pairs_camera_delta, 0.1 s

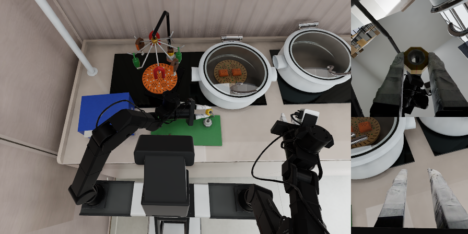R 389 -2 644, 27 -65 71, 96 26 -13, 28. L 133 -23 780, 97 -3 23, 6 -94 -33, 27. Camera 844, -1 -37 -93

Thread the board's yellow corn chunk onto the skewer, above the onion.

R: position x=+0 y=+0 z=+0 grip=-1 | L: position x=+1 y=+0 z=-3 rotation rx=+0.1 ry=+0.1 rz=-0.2 grip=-11
